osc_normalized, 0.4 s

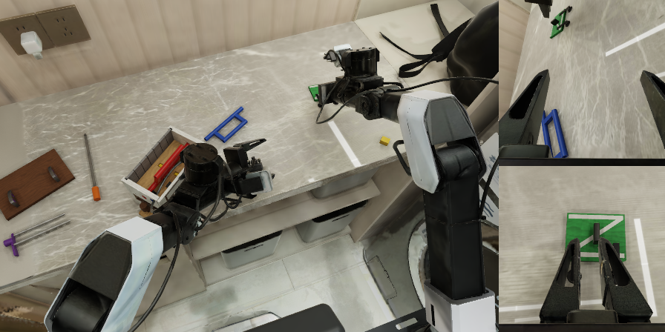R 605 -377 52, 80 -3 -60, -4 -100 0, 17. L 428 -139 82, 36 -88 -29, -69 -4 -73, 79. Camera 81 10 675, 49 -16 -85, -31 -95 0

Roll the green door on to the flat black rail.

[0.030, -0.058, -0.009, -0.004, 0.003, -0.046, 0.66, 0.005, -0.001, 0.006, -0.006, -0.005, -0.001, -0.54]
